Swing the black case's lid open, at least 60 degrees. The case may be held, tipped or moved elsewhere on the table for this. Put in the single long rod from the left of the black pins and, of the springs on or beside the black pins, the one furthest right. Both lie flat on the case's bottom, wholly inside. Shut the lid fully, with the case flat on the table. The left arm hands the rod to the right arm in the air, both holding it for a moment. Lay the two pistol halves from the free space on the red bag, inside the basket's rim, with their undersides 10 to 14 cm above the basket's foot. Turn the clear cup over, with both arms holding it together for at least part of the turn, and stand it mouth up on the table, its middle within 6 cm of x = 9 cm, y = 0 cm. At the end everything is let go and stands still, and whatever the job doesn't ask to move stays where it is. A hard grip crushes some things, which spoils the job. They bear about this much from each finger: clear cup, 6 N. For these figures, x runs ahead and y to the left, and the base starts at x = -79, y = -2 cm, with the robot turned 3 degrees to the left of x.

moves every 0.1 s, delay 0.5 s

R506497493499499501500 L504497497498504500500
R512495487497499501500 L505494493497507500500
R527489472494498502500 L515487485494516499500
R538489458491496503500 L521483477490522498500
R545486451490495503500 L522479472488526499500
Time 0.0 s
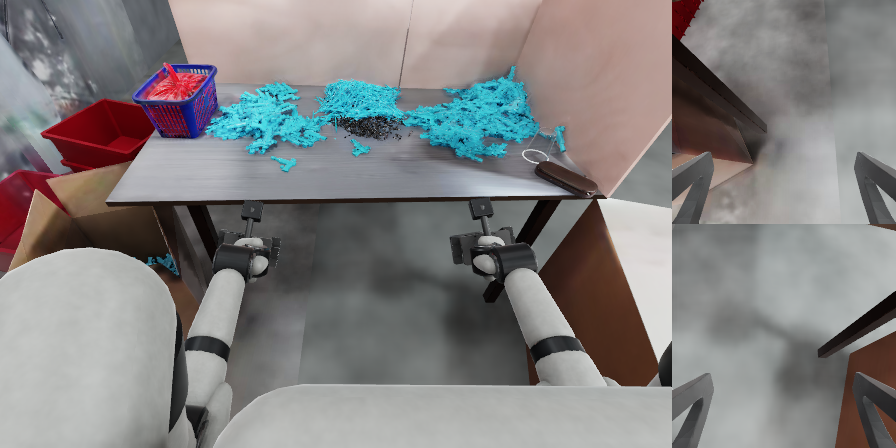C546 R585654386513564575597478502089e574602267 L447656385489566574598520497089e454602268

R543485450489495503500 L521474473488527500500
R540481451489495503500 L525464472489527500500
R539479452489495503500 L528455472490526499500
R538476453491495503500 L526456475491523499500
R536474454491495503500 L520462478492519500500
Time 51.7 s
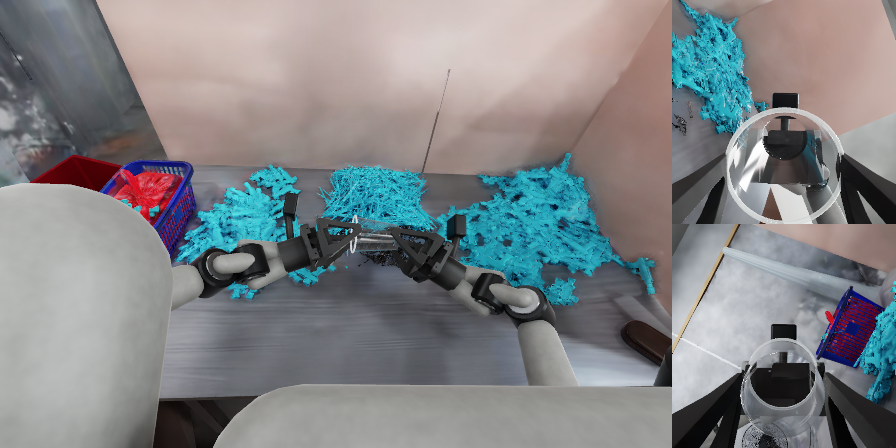C546 R525613353418467547488589543050e568609248 L511612353594497535512410459066e421567274

hold
hold
hold
hold
R500499500500500500522
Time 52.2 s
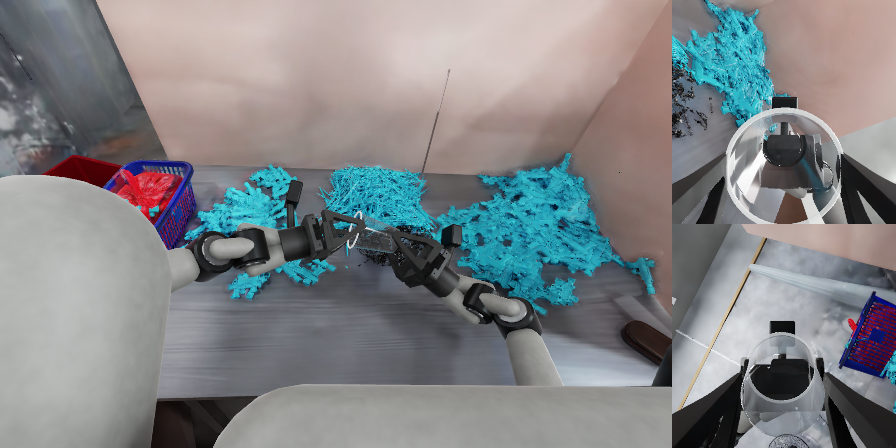C546 R525614353423456547477587543050e567610249 L511610353593509535524413458066e419563274

R500499500500500500522
R500499500500500500512
L498501500
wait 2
R505501500
R510502500
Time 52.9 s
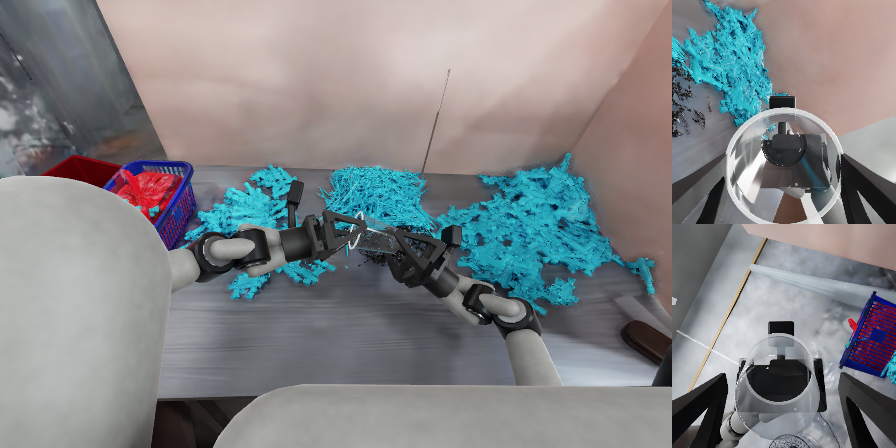C546 R525614353423456547476587543071e567610249 L512610353593509535524413458066e419563274

R523505500
R533507500
R543506496500500490500 L502501499501502503500
R543503490500500482500 L504502498502504506500
R546500485501501474500 L508504498505508513500
R545502481500501470500 L512504498508510518500
R545505478499500469500 L514505498510511521500
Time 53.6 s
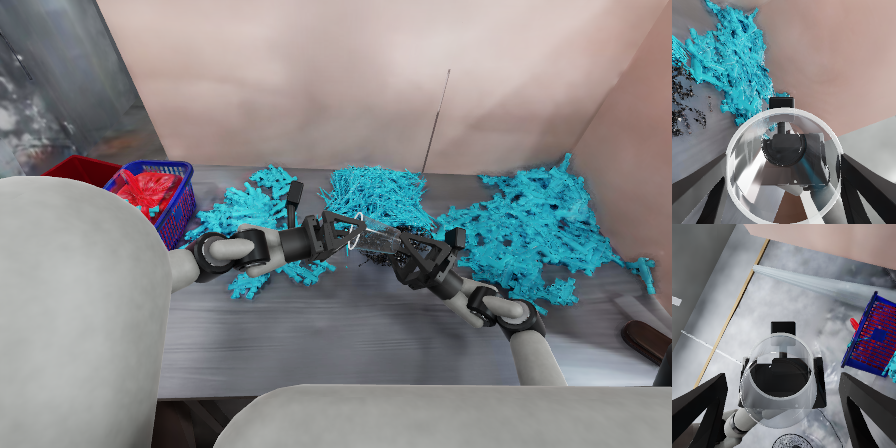C546 R529616353424455546475587543071e569609249 L512610353593509535524413458066e419563274

R545506479499500468500 L514506497510512521500
R545505480499501468500 L515504497510513521500
R545504480499501469500 L515504497510513521500
R545506480498501469500 L515504497510512521500
R545507480498501468500 L515504498510512521500
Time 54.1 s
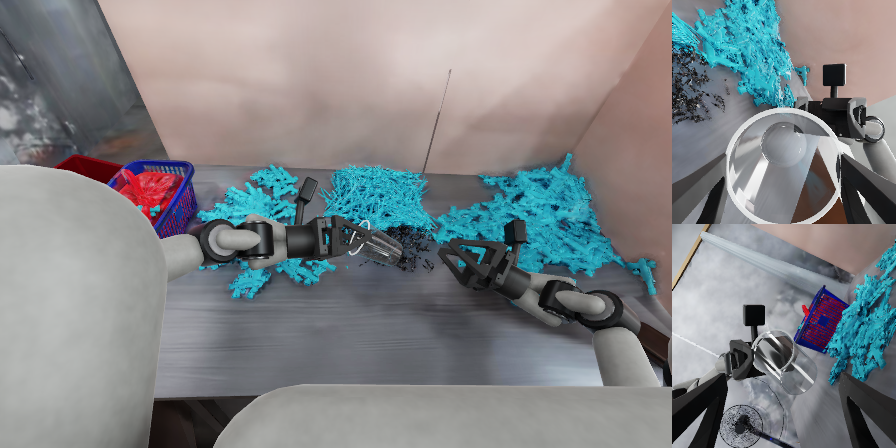C546 R553616347413485548509589545071e584604243 L514614351593526526536423447066e421560277

R545508480499501469500 L516504498510512521500
R545510480499501469500 L516503498510513521500
R549514479499501473500 L515504498510513521500
R553515479499500477500 L513506499510512522500e524497520
R557520477499500481509 L512506500510512522500e526498520
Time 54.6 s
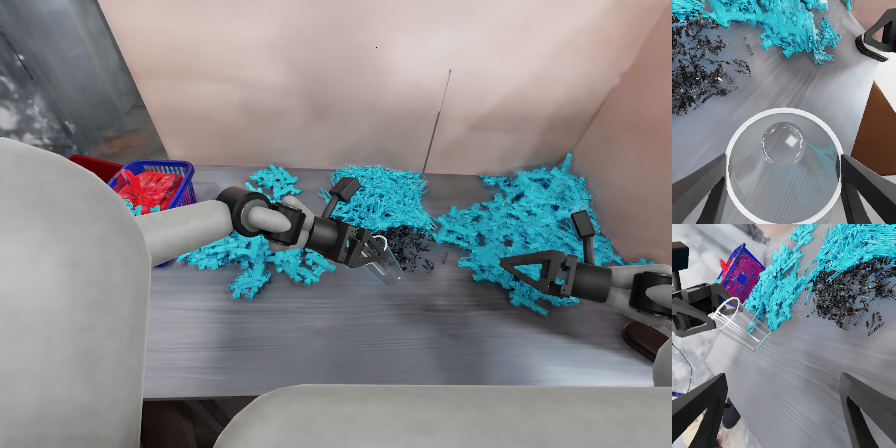C546 R577617338420532551556570544071e597595232 L519620348580558513547451427066e426556285

R558522478499500483509 L513507498510513521500
R558525478498501484505 L512509499508510515500
R558525479499500483500e495500491 L511510500506506510500
R557525479499500483509e493505494 L507516500503503505500
R557524480500501485509 L507519499
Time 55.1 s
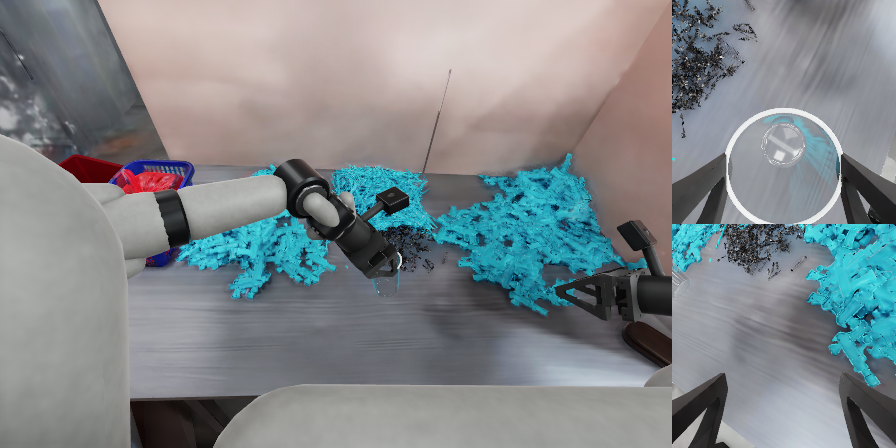C546 R603622329446565553583535542073e604587222 L524625345554584509542483411066e435554294

R550521483500501487505 L505519500
R545520484500501487500 L505519497
R531513491500500490500e493509505 L505515497
R521507494500500494500e491512506 L505511498
R507500500 L505507497
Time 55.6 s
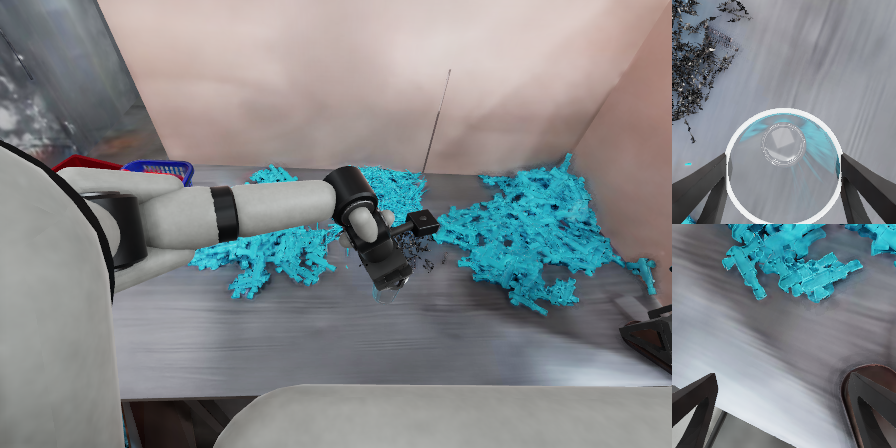C546 R634634318470579553591508541085e603585217 L528633344537592513533500406066e445555300

R503498501 L505504497
R500497502 L505501497
R500497502e497503503 L504501497
R500497501e497503502 L503501497
R499498501 L503501497
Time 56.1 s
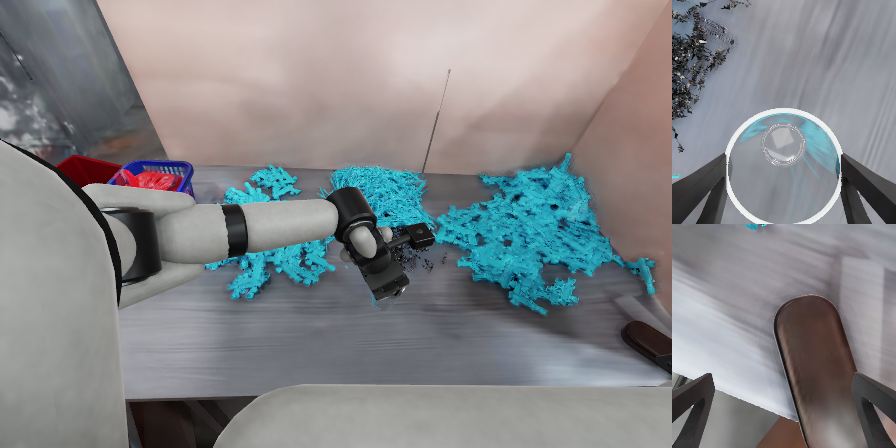C546 R651643311483583553591493540088e601587217 L528641345537592514533501406066e447559300

R499498501 L503501497
L502501497
L501501497
L500501498
L500501498
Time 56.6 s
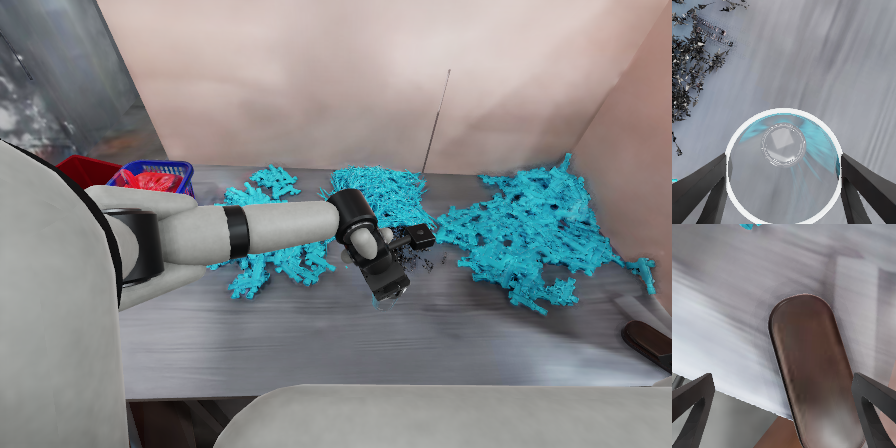C546 R652643312484583553591493540088e601588218 L528641345537592514533501406066e447559300

L500501498
hold
L499501498
hold
hold
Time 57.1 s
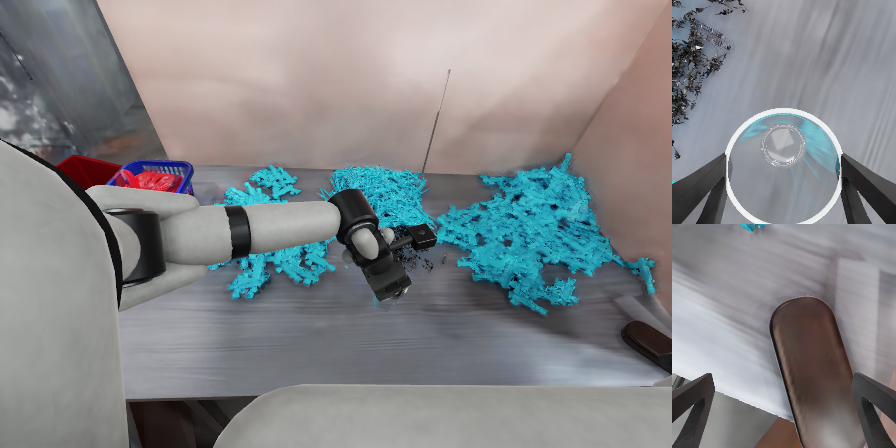C546 R651642312483583553591493540088e601588218 L529641345538592514533501405066e448559300

hold
R501501503 L500500499500500500519
R503503506 L500500499500500500519
R507508514 L499497503501499500511
R511511520 L500492508
R511512521e506501525 L500493506
R511512518e504502522 L500494506
R506515510 L499490505
R503517502 L500485502
R503513500 L499475501
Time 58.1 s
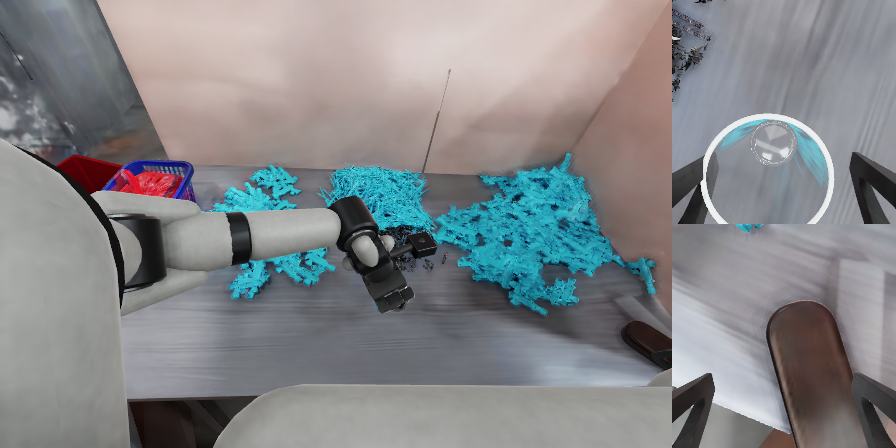C546 R652646315481583552591495540088e602589221 L529644342537592511532498405083e448560299

R503512499 L499468502
R503506501 L498474503
R503503501 L497483502
R503502500 L497494500
R503501500 L497498500
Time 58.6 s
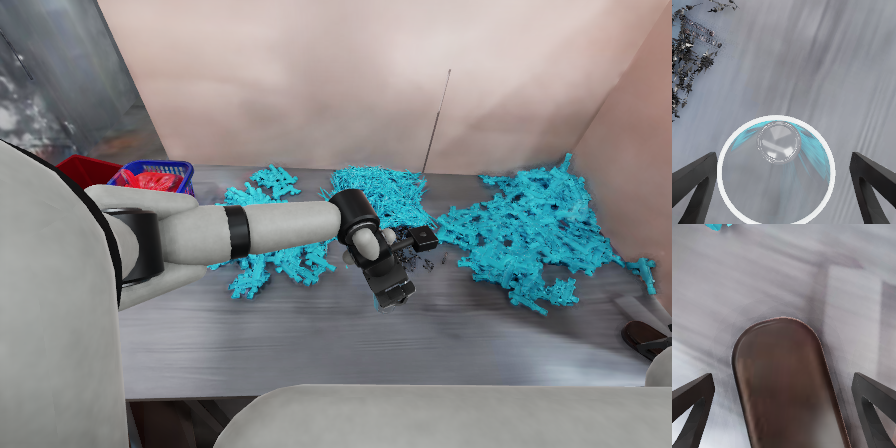C546 R654654321482583552591494541088e604589230 L529639343538592512532499405083e447558300

R503500500 L498499501
L498499501
L498499501
L498499501
L498499501
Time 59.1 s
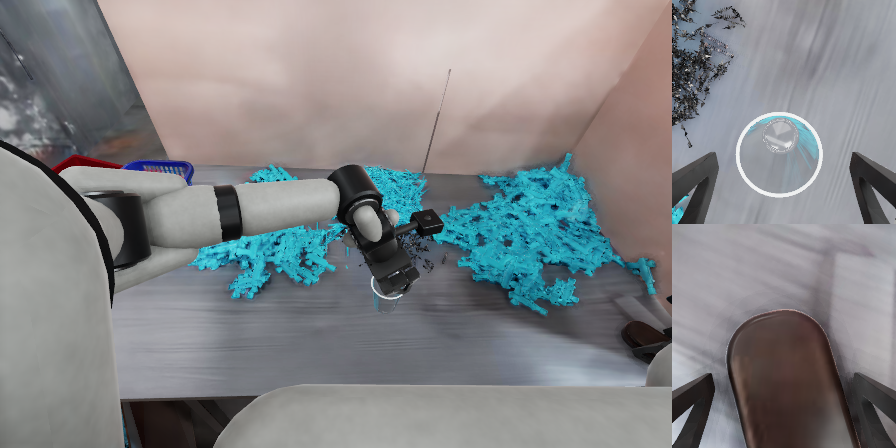C546 R654656321482583552591494541088e604590231 L529631343538592512532499405083e446554300

hold
hold
hold
R500499500499499500495
R500499500499499500495
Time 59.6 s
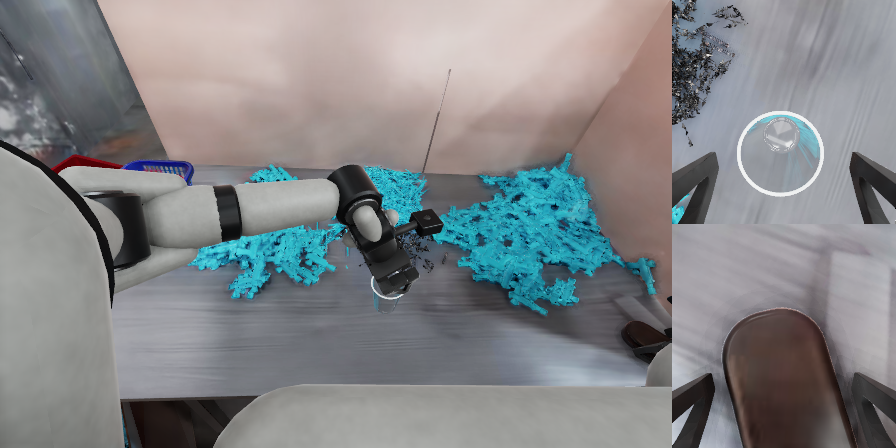C546 R655656321483583553591493540088e604590231 L529631343537592512532499405083e445554300

R499499500500500500491
R500498500500500500491
R500499500500500500491
R499499500500500500491
R500499500500500500491
R499499500500500500495
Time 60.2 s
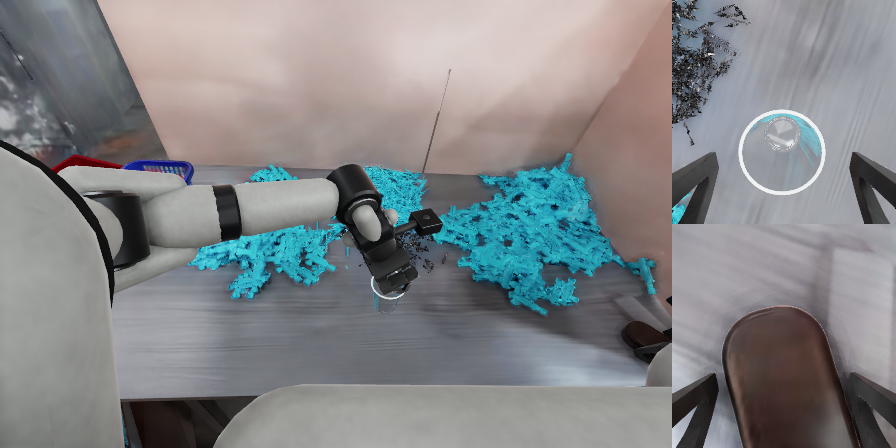C546 R655657320483583552591493540082e604590231 L529631343537592513533500406083e445554300

R500499500500500500495
R499499500500500500495
R500499500500500500505
hold
hold
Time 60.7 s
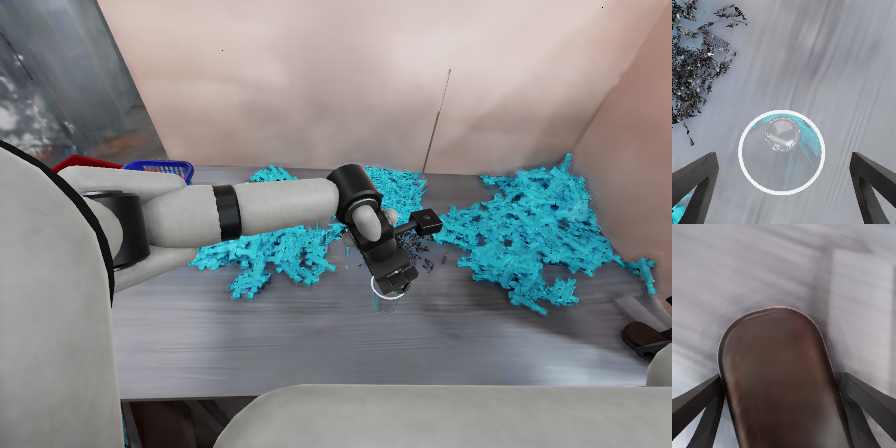C546 R655657321483583552591493541073e604590231 L529631343537592512533500405083e445554300

hold
R497497500 L498499502501497499500
R494494501 L495499505502493498500
R485492503500505500500 L489500510504485494500
R482491503500512500500 L484502511506480491500
R477496505500520500500 L482504511506478491500
R477500504500527501500 L483505510505479492500
R474500505501529501500 L488504508504483492500e494545473
R473500506501530500500 L491504506504486493500e507573458
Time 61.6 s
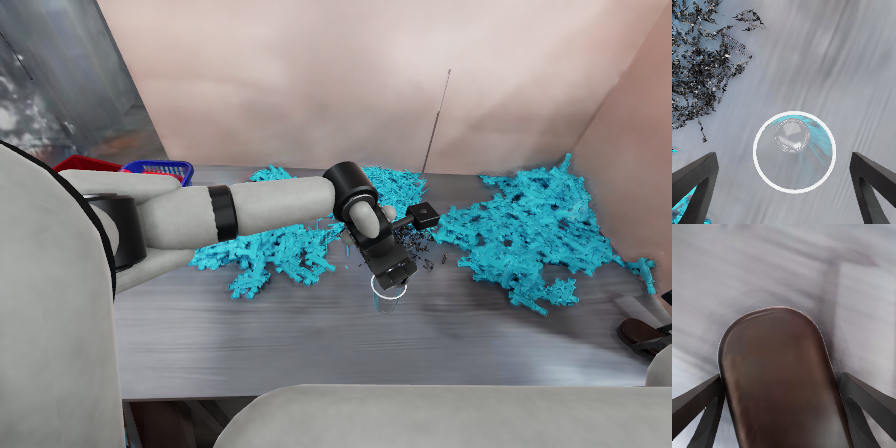C546 R652655322483584552591493540073e602591230 L527629347538590519540503408083e444556299

R472498509502530500500 L492510501503487494500
R474495511502531500500 L499515495500488493500
R474497510502529501500 L497509503503485492500e531551460
R473500510502527501500 L493505512507481491500e538549458
R480503507501516501500 L492518514496480494495
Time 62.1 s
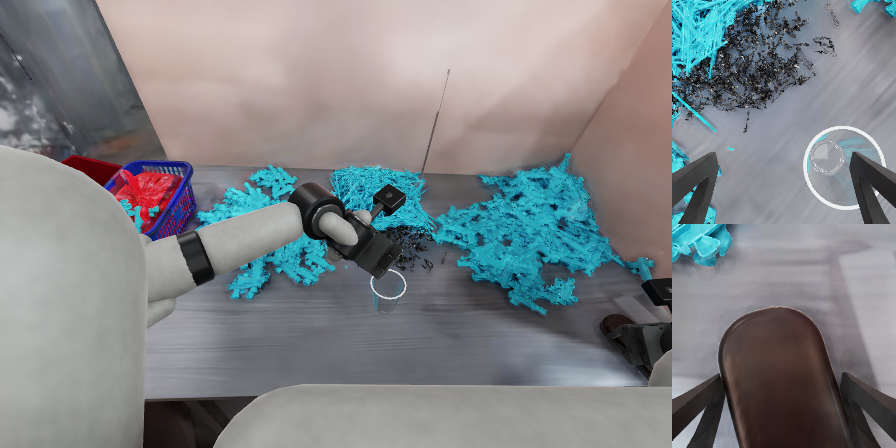C546 R642655323506584553600493499073e590599228 L519626356540580545570505429083e438571288

R484505507501504502500 L490529518485481498495
R494502503 L487524527485482501491
R498502500 L494521526487485501491
L500517516490491500491
L503508510495495500491
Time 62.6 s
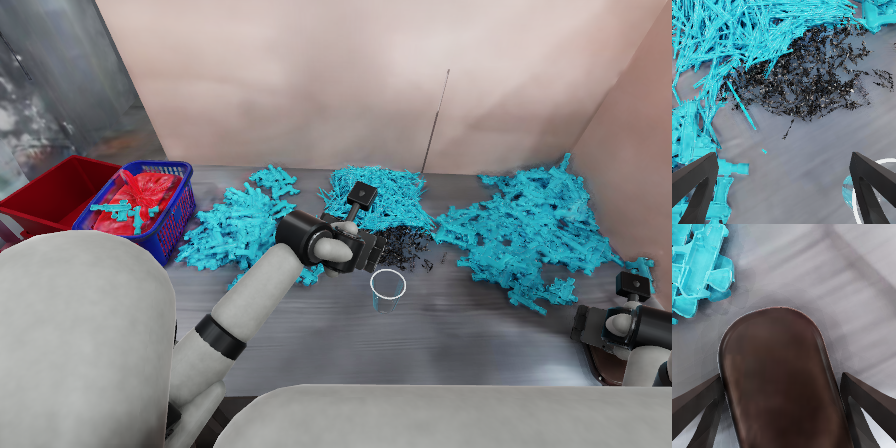C546 R629656326531584545587493452073e566610240 L512630361531573561588502452083e450598271

L500501506499497500491e516499503
L502500503499499500491e511500500
L505502498499500498491
L505502498499501498491
L504502498499501499491
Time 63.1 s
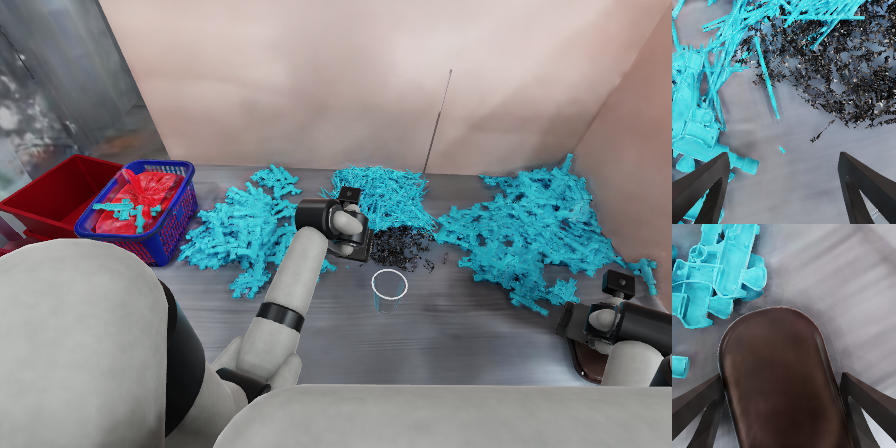C546 R626657328531584545587494451073e562611243 L507643370516586548597495476066e472602275

L504501499500500499491
L503500500500500499491
L502501499500500500491
L501499500500500500491
L500499500500500500491
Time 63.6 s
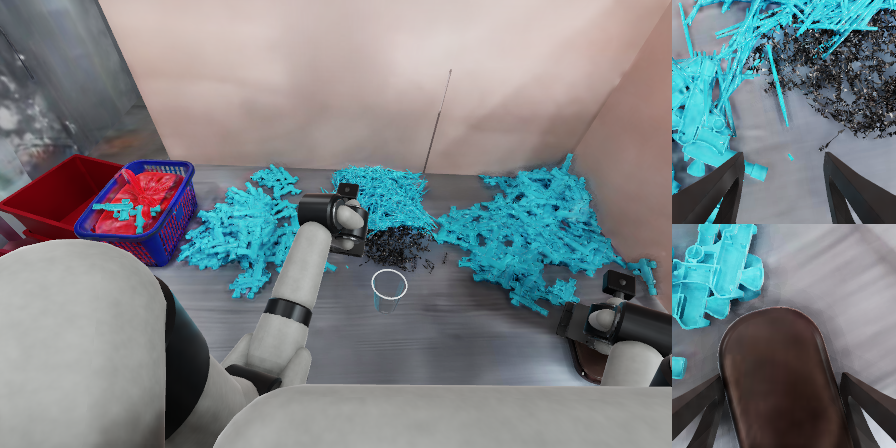C546 R626657328531584545587494450073e562611243 L506643372514586548597497478048e475601276

L501499500500500500493
hold
hold
hold
hold
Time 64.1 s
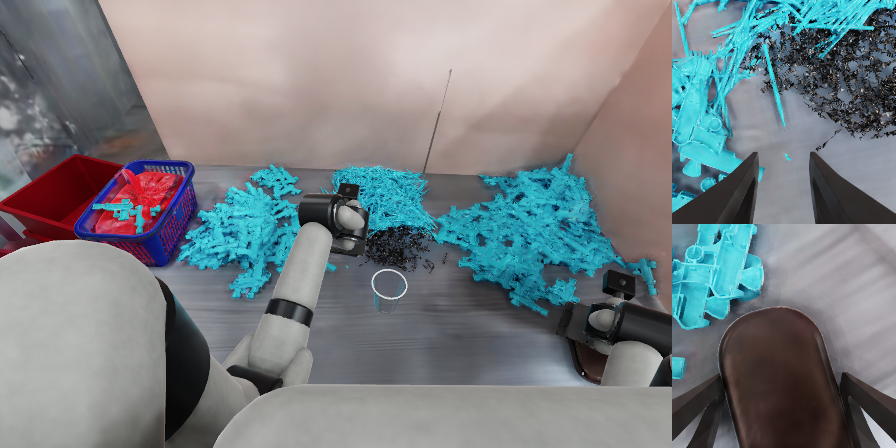C546 R626657328531584545587494450073e562611243 L507643372514586548597496478030e475602276

R500499500500500500514
R500499500500500500508
hold
hold
hold
hold
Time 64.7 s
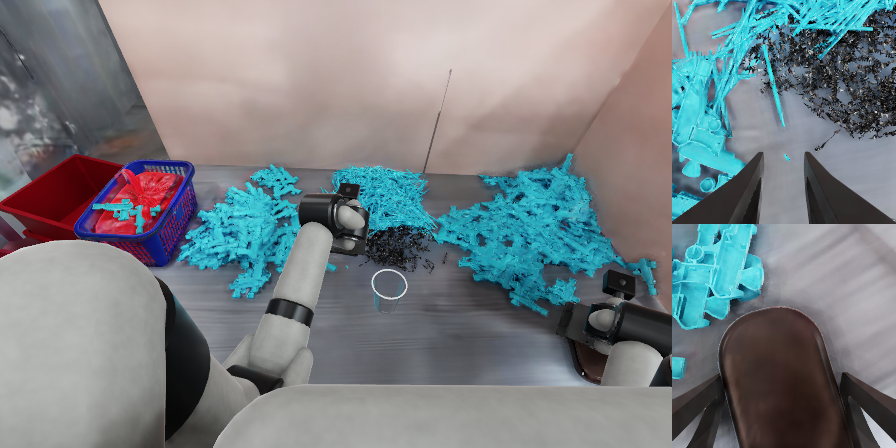C546 R626657328531584545587494450075e562611243 L507643372514586548597496478025e475602276

hold
R499498498500498500500
R499498496501496501500
R496497490501490503500
R493496487501485504500
R497496484501485503500
R496497485501486503500
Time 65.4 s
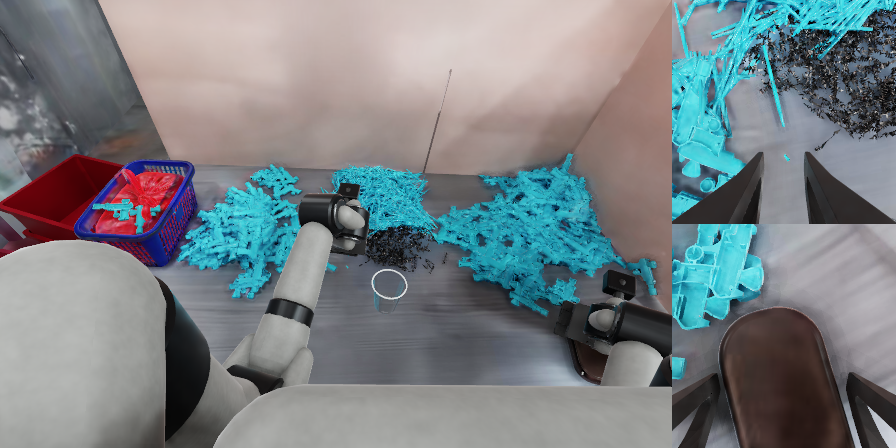C546 R626657328532584545587494450081e563611242 L507643372514586548597496478025e475602276

R495497490501490503500
R496498494500493502500
R496499499500496502500
R498498500
R498498501
